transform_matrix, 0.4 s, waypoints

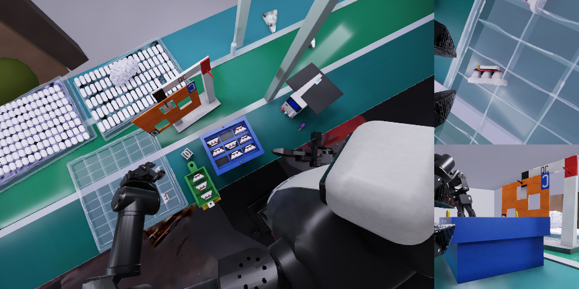R 187 -107 113, 66 75 0, 0 0 -100, 20. L 424 416 65, 20 -18 -96, 91 40 12, 41. Camera 227 192 927, 16 -10 -98, -53 -85 0
right matrix: 0.751 0.000 0.661 0.187 -0.661 -0.002 0.751 -0.107 0.001 -1.000 -0.001 0.113; gripper: 0.020
left matrix: -0.363 0.909 0.204 0.424 0.898 0.400 -0.182 0.416 -0.247 0.117 -0.962 0.065; gripper: 0.041

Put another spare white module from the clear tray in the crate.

right matrix: 0.750 0.000 0.661 0.187 -0.661 -0.003 0.750 -0.107 0.002 -1.000 -0.002 0.113
left matrix: -0.388 0.899 0.205 0.417 0.898 0.418 -0.134 0.447 -0.207 0.132 -0.969 0.061; gripper: 0.042
